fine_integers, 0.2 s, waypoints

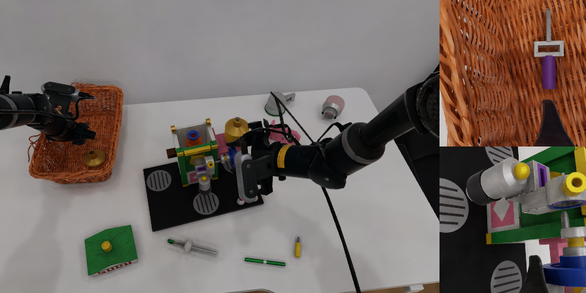R 386 -80 151, 55 59 -59, 67 11 73, 49. L 557 311 66, 46 3 -89, -24 -96 -16, 38. Camera 8 -5 695, 60 -7 -80, -11 -99 0
38592,-7994,15148,14917,22312,13389,4933,55733,31080,6586,-29315,4192,-7000,3785

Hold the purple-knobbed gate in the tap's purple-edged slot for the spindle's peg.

38604,-8000,15165,14920,22312,13387,576,55762,31008,6570,-29302,4158,-7005,3874
